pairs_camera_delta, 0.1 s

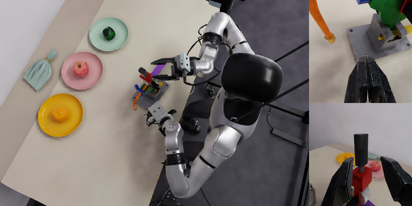R 0 -111 761, -99 6 -10, -7 -99 13, 40. L -4 22 929, -43 -47 77, 80 -59 9, 0. Camera 972, 0 -30 -96

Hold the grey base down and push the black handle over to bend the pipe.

R: position x=-1 y=+2 z=+2 rotation rx=-0.3 ry=-1.4 rz=+2.6 grip=+1 | L: position x=+2 y=+2 z=+7 rotation rx=-1.9 ry=-1.8 rz=-0.7
